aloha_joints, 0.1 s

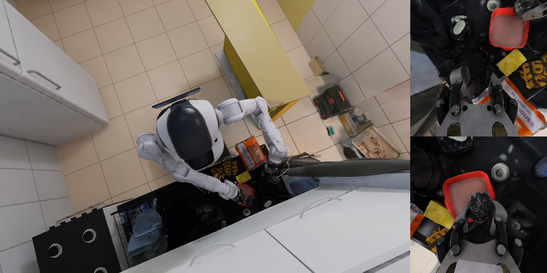R joints -43 -104 45 -65 -75 12 69, 498 150 188, 44 33 -83, 59 -81 -1, 42. L joints 90 -43 -98 -102 37 -32 -53, 437 360 223, 56 -39 -73, -57 -82 0, 35. Camera 273 -22 1631, -18 8 -98, 39 92 0
[1.565, -0.755, -1.712, -1.776, 0.654, -0.566, -0.929, 0.29, -0.754, -1.808, 0.778, -1.127, -1.305, 0.208, 1.202, 0.35]

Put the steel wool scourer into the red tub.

[1.565, -0.755, -1.712, -1.776, 0.654, -0.566, -0.929, 0.30, -0.734, -1.871, 0.758, -1.010, -1.306, 0.199, 1.127, 0.00]
